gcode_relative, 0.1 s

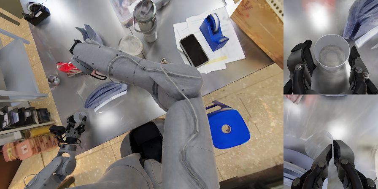R 549 -97 96, 39 19 -90, 44 -90 0, 2. L 346 186 48, 82 -43 -38, -46 -89 1, 64. Camera 197 -310 682, 16 16 -97, -43 -88 -21

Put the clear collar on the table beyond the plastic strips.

T1 G91 G1 X2.4 Y-0.6 Z-7.4 A0.0 B0.0 C0.0 S0.0
T2 G91 G1 X9.6 Y10.5 Z0.8 A0.3 B-0.2 C0.9 S49.8
